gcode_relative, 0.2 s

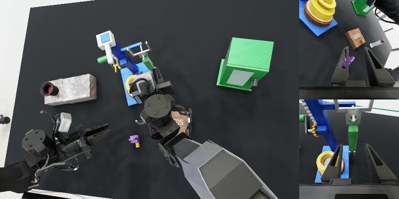R 479 -51 160, 91 28 -30, 29 -96 -1, 39. L 307 79 141, 50 -78 -38, -49 -61 62, 26. Camera 302 -190 703, 17 24 -96, 5 -97 -23

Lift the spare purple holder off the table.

T1 G91 G1 X0.3 Y0.5 Z-0.3 A0.0 B0.0 C0.0 S39.8
T2 G91 G1 X-3.8 Y-2.6 Z-7.5 A-5.7 B12.3 C3.1 S25.7
